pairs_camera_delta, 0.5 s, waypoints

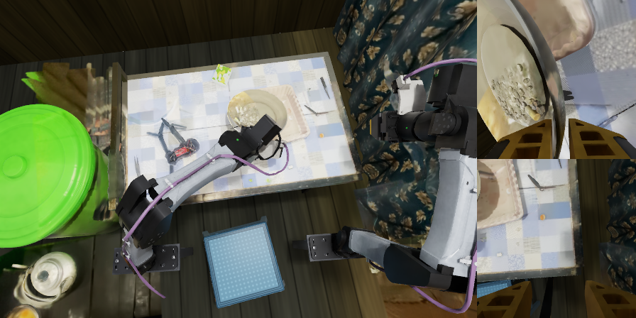R 352 -82 614, -2 -16 99, 100 -7 0, 34. L 44 -66 823, 12 -25 96, -19 94 27, 7. Camera 876, -1 -31 -95

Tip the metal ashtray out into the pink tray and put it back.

R: position x=+1 y=+1 z=+0 rotation rx=-0.2 ry=+0.0 rz=+0.2 grip=+1 | L: position x=+78 y=+25 z=-52 rotation rx=+3.0 ry=+13.1 rz=+13.2 grip=-7
